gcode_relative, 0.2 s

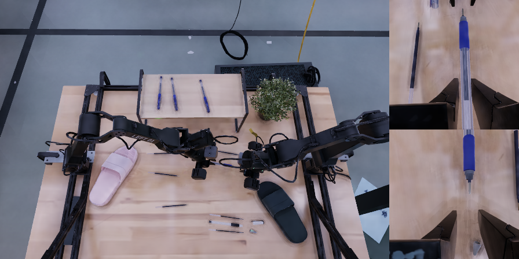R -13 -173 41, 8 41 -91, 98 -18 1, 18. L 9 -59 49, -11 -62 -77, -98 18 -1, 9. Camera -300 20 1051, 41 -1 -91, 0 -100 1

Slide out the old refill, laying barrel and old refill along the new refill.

T1 G91 G1 X-0.2 Y2.8 Z2.5 A0.0 B0.0 C0.0 S18.6
T2 G91 G1 X0.0 Y0.0 Z0.0 A0.0 B0.0 C0.0 S0.0
